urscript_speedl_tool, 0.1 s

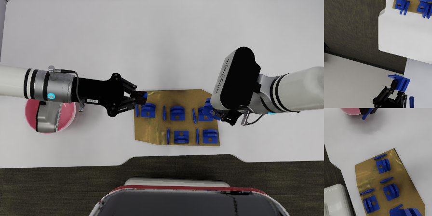R 101 603 134, -33 93 13, 35 0 94, 19. L -72 549 138, 96 29 -7, -2 31 95, 8. Camera 861, -5 98 21, 100 5 0

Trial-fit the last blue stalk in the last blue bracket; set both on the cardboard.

speedl(in_tool([0.079, -0.031, 0.023, 0.49, -0.02, -1.28]), a=5) # right
rq_move(255) # right
speedl(in_tool([-0.016, -0.027, 0.231, 0.01, -0.77, 0.79]), a=5) # left
rq_move(255) # left
